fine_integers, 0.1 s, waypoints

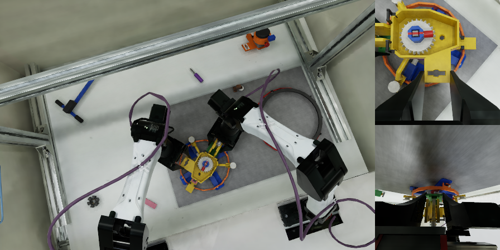R 302 -60 50, -16 19 -97, -76 -65 0, 44. L 279 72 104, -25 -23 -94, -67 75 0, 37. Camera 233 70 956, 18 -5 -98, -28 -96 0
30170,-6020,4965,-27437,12562,3354,4363,27920,7208,10382,10021,-26324,1804,3691

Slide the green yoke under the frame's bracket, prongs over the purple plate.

30502,-6585,5048,-27530,12530,3460,0,27794,7399,10363,10155,-26322,1785,0
